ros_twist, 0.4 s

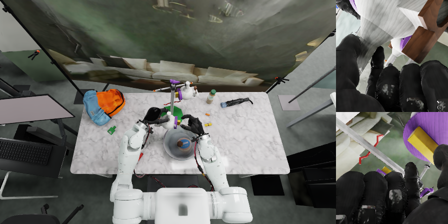R 444 -41 334, 11 99 1, -99 11 4, 33, tips -28 -144 183, -22 -179 178, -14 -128 91, -2 -131 77, 6 -133 70. L 452 45 403, -10 -96 -26, 99 -11 -1, 21, tips -31 148 194, -14 166 189, -29 126 96, -17 127 82, -2 122 75. Camera 47 55 1313, 43 -1 -90, -1 -100 0

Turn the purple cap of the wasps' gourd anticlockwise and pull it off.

right_twist: {linear: {x: 0.003, y: 0.047, z: 0.002}, angular: {x: 0.00, y: 0.01, z: 0.02}}
right_gripper: {position: 0.000}
right_thumb: {thumb_x: 0.033, thumb_y: -0.029, thumb_z: -0.014}
right_index: {index_x: 0.020, index_y: 0.038, index_z: -0.020}
right_middle: {middle_x: 0.000, middle_y: 0.000, middle_z: 0.000}
right_ring: {ring_x: 0.000, ring_y: 0.000, ring_z: 0.000}
right_little: {little_x: 0.000, little_y: 0.000, little_z: 0.000}
left_twist: {linear: {x: 0.000, y: 0.000, z: 0.000}, angular: {x: 0.00, y: 0.00, z: 0.00}}
left_gripper: {position: 0.000}
left_thumb: {thumb_x: 0.000, thumb_y: 0.000, thumb_z: 0.000}
left_index: {index_x: 0.000, index_y: 0.000, index_z: 0.000}
left_middle: {middle_x: 0.000, middle_y: 0.000, middle_z: 0.000}
left_ring: {ring_x: 0.000, ring_y: 0.000, ring_z: 0.000}
left_little: {little_x: 0.000, little_y: 0.000, little_z: 0.000}
